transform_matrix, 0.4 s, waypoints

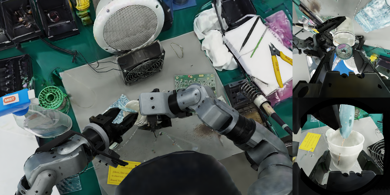R 244 1 63, 12 75 -65, 99 -17 -1, 59. L 246 35 128, 44 -70 -56, 54 71 -46, 45. Camera 113 26 714, 25 -8 -96, -29 -96 0
right matrix: 0.118 0.985 0.125 0.244 0.638 -0.172 0.750 0.001 0.761 -0.009 -0.649 0.063; gripper: 0.059
left matrix: -0.715 0.542 0.441 0.246 0.102 0.705 -0.702 0.035 -0.691 -0.457 -0.560 0.128; gripper: 0.045

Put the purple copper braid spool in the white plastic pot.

right matrix: 0.122 0.984 0.127 0.245 0.638 -0.175 0.750 0.001 0.760 -0.011 -0.649 0.062; gripper: 0.018
left matrix: -0.714 0.543 0.441 0.244 0.101 0.704 -0.703 0.030 -0.693 -0.458 -0.558 0.114; gripper: 0.000
